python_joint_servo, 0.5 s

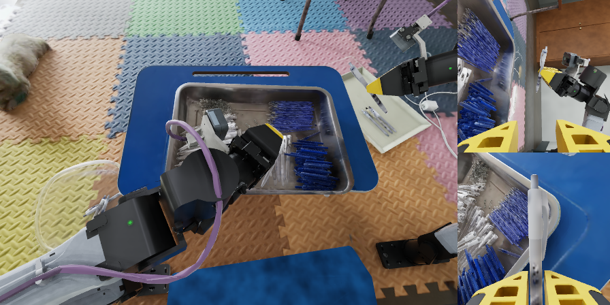R joints 17 97 114 -73 -37 0, 337 -194 120, 26 70 -66, 56 -67 -49, 7. L joints -67 66 67 -12 -20 -88, 202 68 152, 68 -72 -17, 4 -20 98, 23. Camera 20 170 474, 45 -8 -89, -9 -99 5
right.servo_j([0.293, 1.689, 1.988, -1.275, -0.638, -0.007])
right.gripper.move(0.007)
left.servo_j([-1.164, 1.160, 1.177, -0.204, -0.345, -1.532])
left.gripper.move(0.023)

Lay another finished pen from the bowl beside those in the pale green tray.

right.servo_j([0.172, 1.667, 1.872, -1.278, -0.519, -0.202])
right.gripper.move(0.000)
left.servo_j([-1.162, 1.158, 1.177, -0.204, -0.347, -1.533])
